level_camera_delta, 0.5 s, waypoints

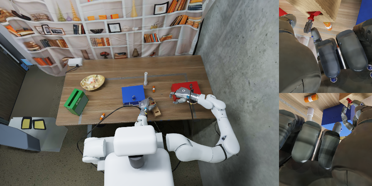R 252 1132 547, -35 94 3, 45 20 -87, 34, tips -56 -138 236, -55 -180 235, -27 -142 136, -6 -143 132, 16 -145 129. L 113 1262 581, 62 71 33, -48 1 88, 31, tips -48 149 226, -48 190 228, -21 153 127, 0 156 123, 20 157 118. Camera 1345, -1 88 47, 100 1 0

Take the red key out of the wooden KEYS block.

R500500500500500500502t500500500i500500500 L499499502500499500499
